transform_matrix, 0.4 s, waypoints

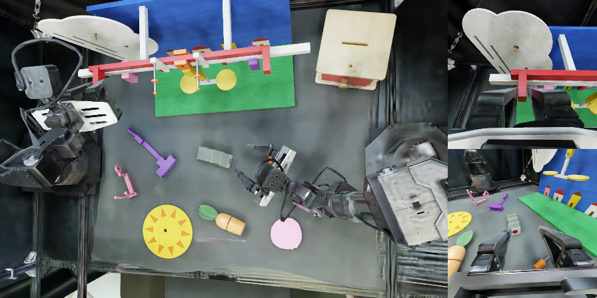R 14 -74 75, 47 84 -26, 87 -48 2, 61. L 155 178 321, 77 4 -64, 6 -100 0, 12. Camera 1 -209 875, 5 23 -97, 1 -97 -23
right matrix: 0.105 0.875 0.473 0.014 0.234 -0.484 0.843 -0.074 0.966 0.022 -0.256 0.075; gripper: 0.061
left matrix: 0.636 0.059 0.769 0.155 0.040 -0.998 0.044 0.178 0.771 0.003 -0.637 0.321; gripper: 0.012

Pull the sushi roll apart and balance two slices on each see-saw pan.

right matrix: 0.094 0.953 0.289 -0.004 0.335 -0.304 0.892 -0.076 0.937 0.013 -0.348 0.045
left matrix: 0.635 0.066 0.770 0.155 0.039 -0.998 0.053 0.178 0.771 -0.004 -0.636 0.321; gripper: 0.000
